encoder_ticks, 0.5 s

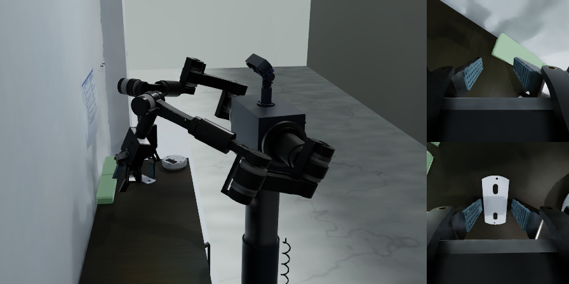R joints 19 100 -34 102 103 104, 509 -65 12, 2 -1 -100, -85 -53 -1, 54. L joints -24 71 -60 76 -81 120, 622 106 78, 35 -29 -89, 22 -90 38, 57. Torso joints 324. Base. Head 0 40. Camera 745 1685 793, -26 -90 -34, -96 28 0
2260,3188,1657,3211,3219,3229,54,1777,2850,1366,2908,1124,3416,57,324,0,0,2048,2048,2502

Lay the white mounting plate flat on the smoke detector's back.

2259,3191,1663,3212,3222,3228,44,1777,2850,1366,2908,1124,3416,59,324,0,0,2047,2048,2501
